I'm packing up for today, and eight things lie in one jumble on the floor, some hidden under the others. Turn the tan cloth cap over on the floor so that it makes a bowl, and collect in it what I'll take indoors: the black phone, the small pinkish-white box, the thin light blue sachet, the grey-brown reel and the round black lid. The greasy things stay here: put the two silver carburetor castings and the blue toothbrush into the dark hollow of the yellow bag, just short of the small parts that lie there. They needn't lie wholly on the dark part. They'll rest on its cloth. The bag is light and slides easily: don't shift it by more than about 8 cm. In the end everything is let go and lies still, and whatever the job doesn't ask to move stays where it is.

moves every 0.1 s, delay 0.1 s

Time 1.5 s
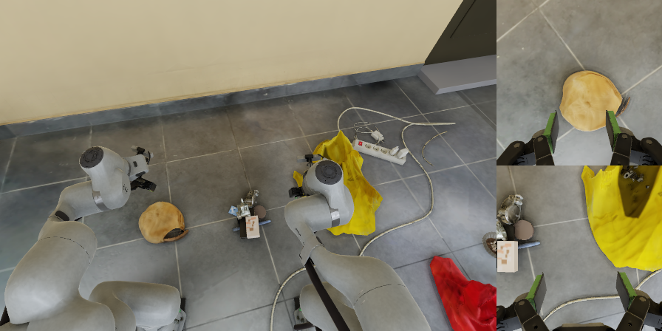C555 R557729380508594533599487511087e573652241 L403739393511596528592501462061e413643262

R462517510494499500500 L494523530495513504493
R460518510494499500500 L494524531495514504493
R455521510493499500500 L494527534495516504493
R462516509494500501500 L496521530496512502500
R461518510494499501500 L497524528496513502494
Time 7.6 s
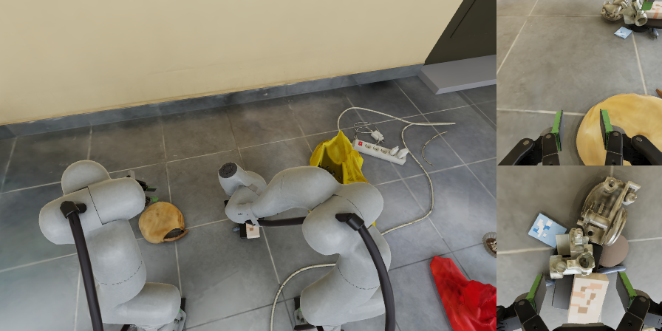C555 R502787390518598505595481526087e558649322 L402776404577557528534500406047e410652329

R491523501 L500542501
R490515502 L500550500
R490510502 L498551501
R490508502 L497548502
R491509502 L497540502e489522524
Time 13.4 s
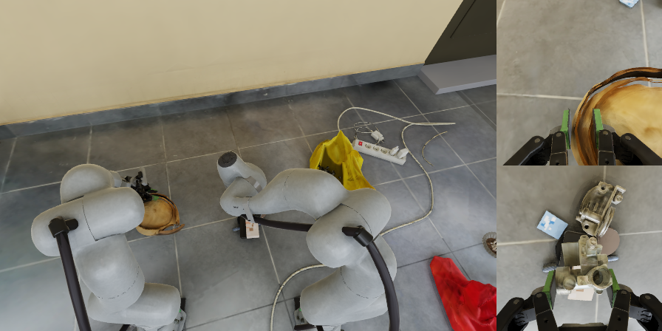C555 R500772391516599504595483525062e559645314 L402777404560577522534500406029e413646318

hold
hold
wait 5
R516499506 L501497501498500505490
R529499512 L503495502497500509490
R542498516 L504492503495499514490
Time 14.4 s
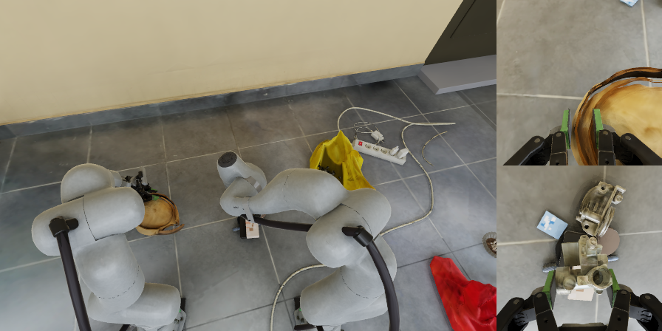C555 R501772392517599504595483525062e560645314 L401778405558579520533500406029e414646318

R539498513 L507488503496499512490
R542497511 L510483502497499512490
R543496509 L510481500497499512490
R547496510 L509481497496498514490
R540496507 L509483496497498511490
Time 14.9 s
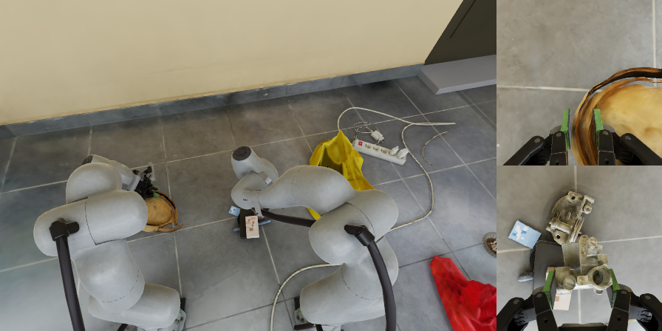C555 R515772399517598504595482525062e562645314 L401777408543589513533499406029e416645315

R541496507 L511483495498498511490
R542497507 L511484493497499512490
R546497509 L510484493497499514490
R539497506 L511485493498498511490
R540497507 L511486494498498511490
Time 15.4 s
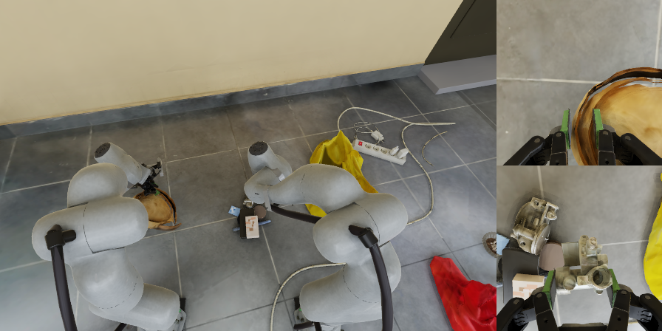C555 R530772405517598504595482525062e565644313 L403773409526596508533498406029e417643311

R541497508 L510487493498499511490
R544497509 L510487494497499513490
R537497506 L510488495498499510490
R539497507 L511488496498499511490
R540498507 L509487497498499512490
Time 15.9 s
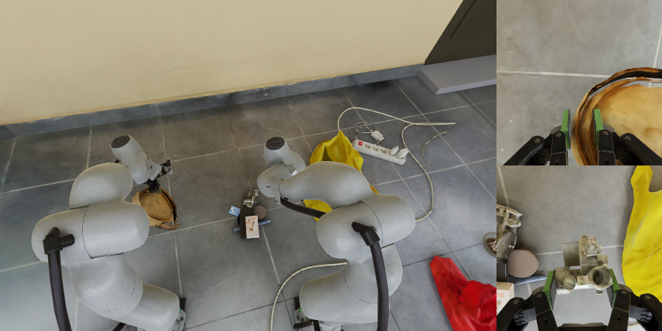C555 R544772410517598504595482525062e568644313 L405772409511599502533498406029e419642309

R544498510 L509487499497499514490
R537498507 L509487499498499510490
R538498509 L509487498497499510490
R539498510 L507488497495499512490
R543499513 L506488497494499514490
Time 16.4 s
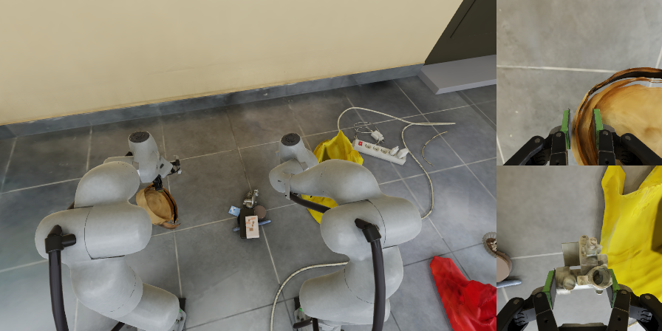C555 R558772415517598504595482525062e571644314 L406770410494600499533501406029e420642309

R536499512 L506490498495499511490
R537500514 L506492500495499512490
R538501516 L504495500494499514490
R542503519 L503496501493498516490
R535504517 L504498502494499513490
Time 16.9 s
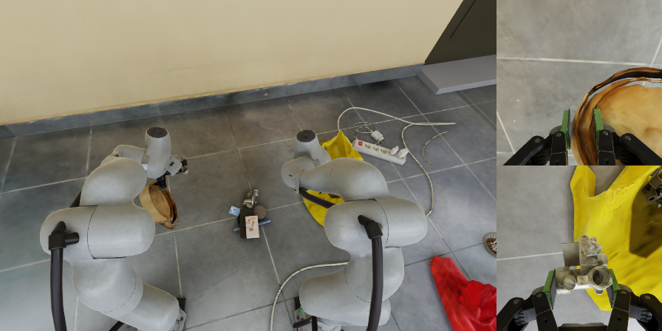C555 R573770419517598505595482524062e574644315 L408767409479598493533501406029e422643311

R537505518 L504498504494499514490
R538505519 L502499504494499515490
R542504520 L502498504494499517490
R535504518 L502498504495499514490
R537507518 L503498504495499515490
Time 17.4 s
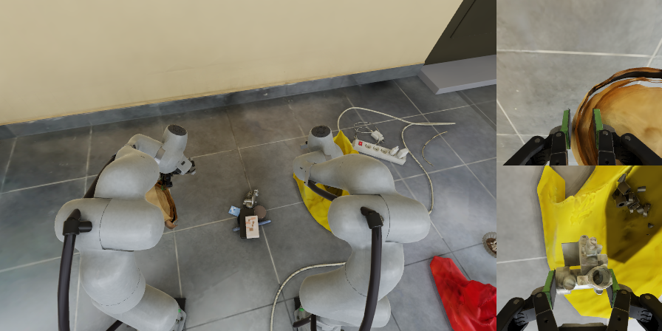C555 R587770425517598505595482524062e577646319 L410767410464592487533500406029e427645316

R538511518 L502498504494499516490
R542513520 L502497504494499518490
R535513517 L502497504495499515490
R530522515 L503499505494499518490
R525530514 L503499505492499522490
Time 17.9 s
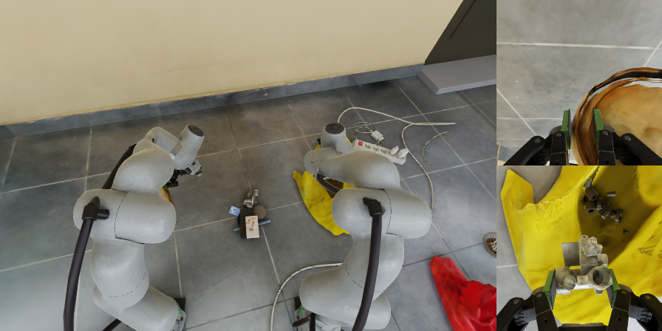C555 R600773430517598505595482524062e581649325 L412768411449584481533500406029e433649323

R517540510 L503501506491499526490
R513547508 L506504509491499528490
R509550505 L507509511491500529490
R507549504 L506511511491500529490
R506536504 L504508510493500522490
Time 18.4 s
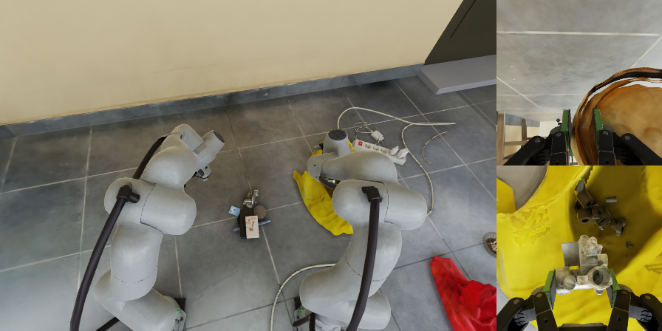C555 R603788432515599504596484525062e584655332 L414770412427562473534499406029e444659334

R505528504 L503508509493500523490
R504521504 L502507509493499524490
R504515503 L502507508492499527490e531555530
R503512502 L504509509493500527490e530560529
R503509501 L504508509494500522490
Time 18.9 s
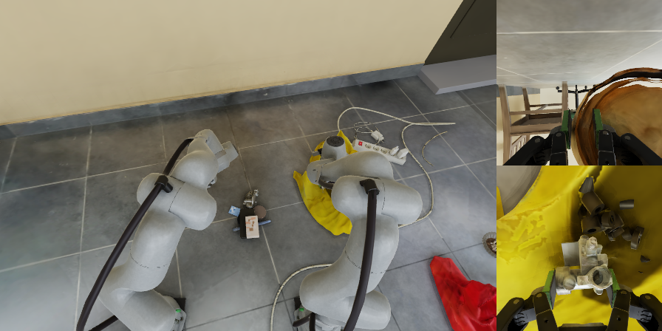C555 R604796432515599504596485525062e586658337 L415776413413538467535498406029e454674344

R503506501 L503507508497500516490
R502506501 L501503507498500511490
R502506501 L500498505499500508490
R502506501500500498514 L500496504500500506490
R502506501500500498514 L500496503500500506490
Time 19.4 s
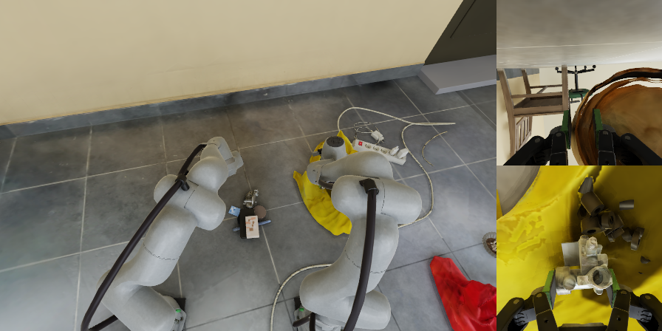C555 R604796432515599504595484525062e586659338 L416782415410526466535498406029e459687350

R502506501500500498514 L500497502500501506490
R501506500500500499510 L499497501500501506490
R500505500 L499495501500501506490
R500502499 L500493501500500505490
L500491502500500505526
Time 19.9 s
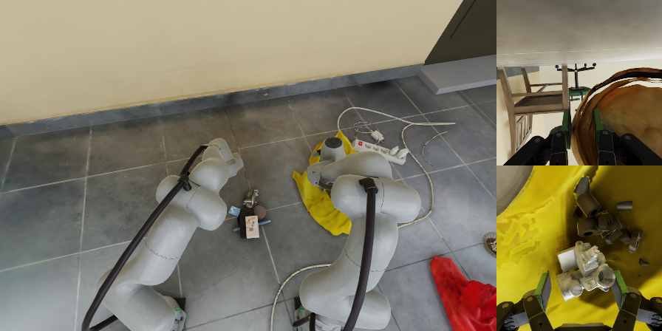C555 R605797433517598505595483525076e586660339 L416784415409524466535498406029e460689351

L501490502500500504526
L500490501500501504526
L500491501500501503518
L500495500500501502506
L500497500
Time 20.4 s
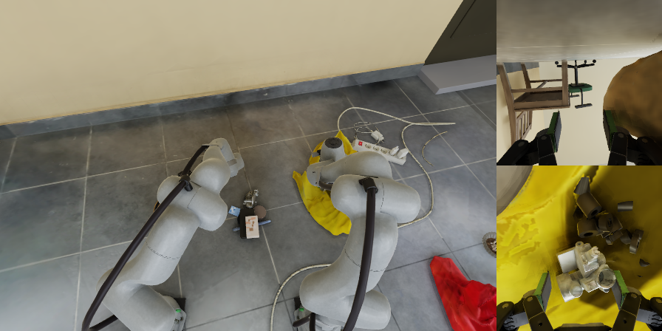C555 R605798433517598505595483525076e586660339 L416782415408521466534500406055e460690351

hold
hold
hold
hold
hold
